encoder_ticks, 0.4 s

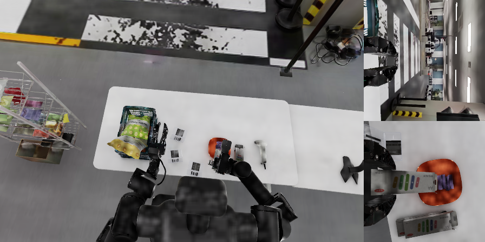R joints -9 -34 34 -114 -110 38 -88, 312 -146 113, 17 -3 -99, -20 -98 -1, 53. L joints 21 20 -13 -121 11 -1 17, 465 187 302, 100 -8 -2, -8 -100 0, 20. Camera 36 59 1457, 37 2 -93, 8 -100 1
1948,1662,2435,751,791,2481,1048,53,2292,2280,1897,677,2172,2039,2239,20

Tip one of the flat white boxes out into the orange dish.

1839,1572,2444,799,792,2506,1153,42,2288,2296,1888,678,2182,2035,2254,20
